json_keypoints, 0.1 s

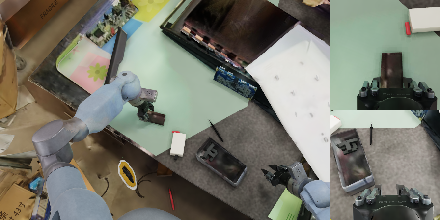R 509 -128 396, 23 44 -87, 89 -46 0, 32. L 460 386 310, 9 -24 -97, -95 -32 0, 50. Camera 100 73 1669, 29 19 -94, 56 -83 0
{"right": {"points": [481.3, -180.8, 500.4, 485.9, -115.7, 396.3, 532.2, -139.4, 396.6]}, "left": {"points": [449.9, 415.3, 425.5, 426.8, 374.7, 309.5, 493.5, 397.3, 309.7]}}

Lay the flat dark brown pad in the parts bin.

{"right": {"points": [481.3, -180.8, 500.6, 485.9, -115.7, 396.6, 532.4, -139.6, 396.8]}, "left": {"points": [450.1, 414.2, 423.9, 432.9, 376.0, 308.0, 485.8, 393.9, 307.8]}}
